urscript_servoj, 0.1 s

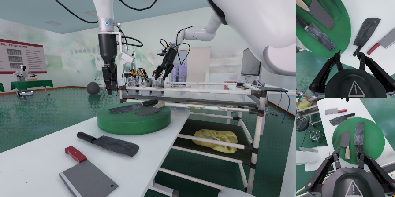R joints 83 -44 -49 79 -83 -76 29, 369 -82 264, 6 64 -77, 99 -16 -6, 62. L joints -105 43 77 -80 98 78 30, 410 283 225, 11 -12 -99, -49 86 -15, 58. Camera -98 709 306, 57 -80 -19, -82 -58 -2
servoj([1.4521, -0.7608, -0.8551, 1.3857, -1.4455, -1.3331, 0.5117]) # right
rq_move(96) # right
servoj([-1.8287, 0.7501, 1.3395, -1.3933, 1.7191, 1.3655, 0.5249]) # left
rq_move(105) # left

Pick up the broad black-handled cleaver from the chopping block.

servoj([1.4737, -0.8099, -0.9033, 1.3879, -1.5325, -1.3269, 0.5669]) # right
rq_move(99) # right
servoj([-1.8008, 0.8208, 1.4030, -1.3781, 1.8368, 1.3461, 0.5437]) # left
rq_move(106) # left
